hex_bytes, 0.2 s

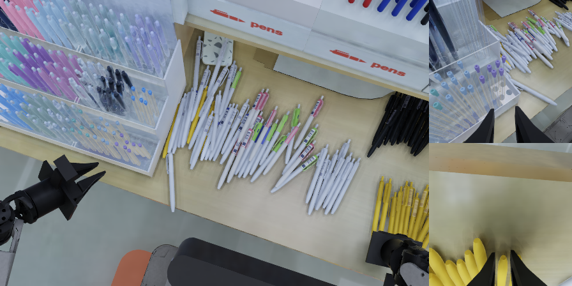R 361 1179 58, 0 96 28, -97 -6 22, 15. L -227 1012 185, 69 50 52, 59 1 -80, 20. Camera 1193, 0 97 23, 100 0 0

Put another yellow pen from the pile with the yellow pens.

7B982E7558077FE801D5B800800800800800800C51
